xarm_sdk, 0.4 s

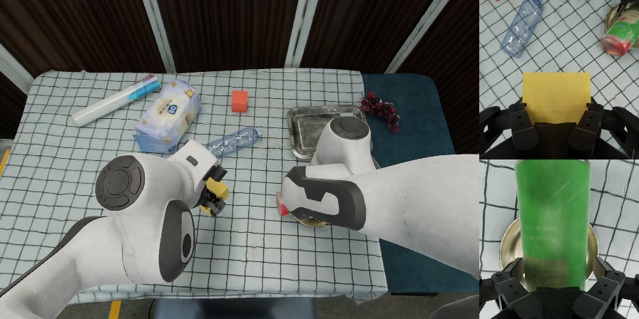R 413 -224 43, -16 -2 -99, -98 -14 16, 85. L 395 58 185, 26 -23 -94, -65 -76 0, 57. Camera 193 -16 836, 40 0 -92, 1 -100 0
right.set_servo_cartesian([412.5, -224.0, 43.2, 170.7, -0.1, -81.8])
right.set_gripper_position(849)
left.set_servo_cartesian([395.0, 57.5, 185.4, 179.9, -20.1, -40.7])
left.set_gripper_position(569)

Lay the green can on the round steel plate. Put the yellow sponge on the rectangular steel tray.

right.set_servo_cartesian([424.4, -224.0, 111.0, 170.9, 0.0, -81.7])
right.set_gripper_position(850)
left.set_servo_cartesian([395.2, 57.7, 185.4, 179.9, -20.2, -40.6])
left.set_gripper_position(166)
